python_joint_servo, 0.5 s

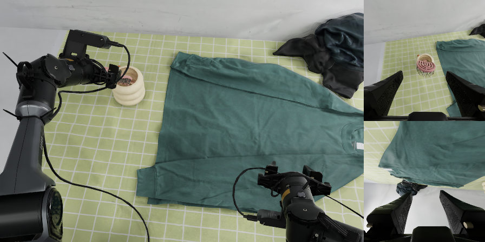R joints 60 73 -41 -58 59 -84, 254 -160 171, 74 -15 -65, 11 99 -10, 64. L joints 12 94 -83 -26 46 35, 453 316 246, 67 -16 -72, -22 -98 1, 99. Camera -25 64 842, 50 5 -86, 8 -100 0
right.servo_j([1.052, 1.276, -0.709, -1.008, 1.038, -1.472])
right.gripper.move(0.064)
left.servo_j([0.218, 1.633, -1.456, -0.453, 0.802, 0.612])
left.gripper.move(0.099)

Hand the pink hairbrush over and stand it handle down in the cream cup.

finish()
